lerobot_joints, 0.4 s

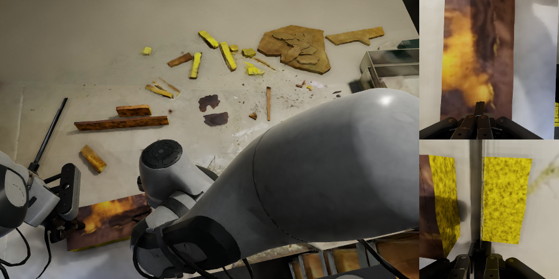R joints 33 20 20 -138 17 151 32, 253 97 17, -23 9 -97, 7 -99 -11, 17. L joints 20 -3 -11 -159 -14 141 106, 310 325 57, -23 -19 -95, -97 -6 24, 0. Camera 147 21 772, 43 -8 -90, -19 -98 0
{"right_j1.pos": 33.0, "right_j2.pos": 19.7, "right_j3.pos": 19.9, "right_j4.pos": -138.0, "right_j5.pos": 16.6, "right_j6.pos": 151.3, "right_j7.pos": 31.9, "right_grip.pos": 19, "left_j1.pos": 19.7, "left_j2.pos": -3.2, "left_j3.pos": -11.3, "left_j4.pos": -159.3, "left_j5.pos": -14.4, "left_j6.pos": 140.7, "left_j7.pos": 106.0, "left_grip.pos": 1}

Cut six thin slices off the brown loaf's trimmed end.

{"right_j1.pos": 27.0, "right_j2.pos": 12.4, "right_j3.pos": 21.3, "right_j4.pos": -147.7, "right_j5.pos": 22.5, "right_j6.pos": 153.0, "right_j7.pos": 24.2, "right_grip.pos": 0, "left_j1.pos": 19.3, "left_j2.pos": 0.2, "left_j3.pos": -11.4, "left_j4.pos": -157.5, "left_j5.pos": -16.5, "left_j6.pos": 141.9, "left_j7.pos": 107.0, "left_grip.pos": 0}
